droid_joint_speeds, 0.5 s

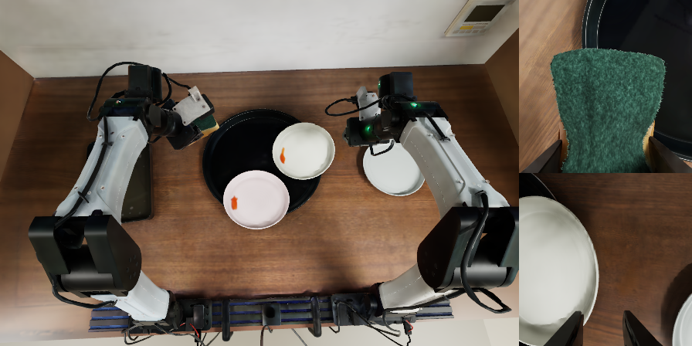R joints -2 103 83 -49 -11 -3, 423 -223 136, 36 19 -91, 12 -98 -16, 25. L joints -2 106 90 -50 19 53, 442 186 165, 38 -33 -86, -81 -56 -15, 49. Camera 70 27 794, 36 -1 -93, -3 -100 0

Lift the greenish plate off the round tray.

[0.03, 0.03, -0.07, 0.10, 0.02, 0.04, 0.73, 0.00, 0.00, 0.00, 0.00, 0.00, 0.00, 0.58]
